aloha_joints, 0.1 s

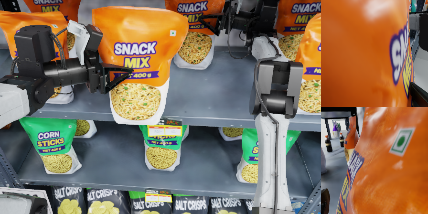R joints -4 152 142 26 -77 18, 622 -136 175, 29 96 6, 96 -29 -4, 98. L joints -7 61 44 7 53 6, 297 78 188, 49 -87 -11, -87 -49 5, 71. Camera -246 -51 551, 74 5 -67, 7 -100 0
[-0.120, 1.069, 0.763, 0.118, 0.927, 0.100, 0.73, -0.075, 2.648, 2.472, 0.450, -1.351, 0.310, 1.00]

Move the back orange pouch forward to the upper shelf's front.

[-0.120, 1.069, 0.763, 0.118, 0.927, 0.100, 0.34, -0.083, 2.553, 2.291, 0.496, -1.302, 0.260, 1.00]
